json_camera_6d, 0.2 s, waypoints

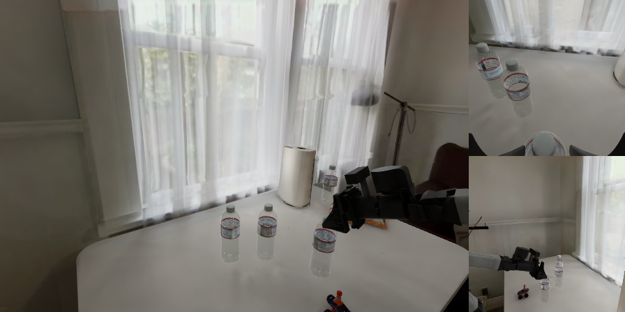R 281 193 661, -63 18 76, 73 -19 65, 55. Camera 551, 1 -96 -28
{"arm": {"position": [0.281, 0.193, 0.661], "rotation": [-0.259, -0.966, 0.016, 0.734, -0.185, 0.653], "gripper": 0.055}}

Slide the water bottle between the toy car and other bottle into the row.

{"arm": {"position": [0.284, 0.148, 0.641], "rotation": [-0.245, -0.969, -0.004, 0.727, -0.186, 0.661], "gripper": 0.054}}
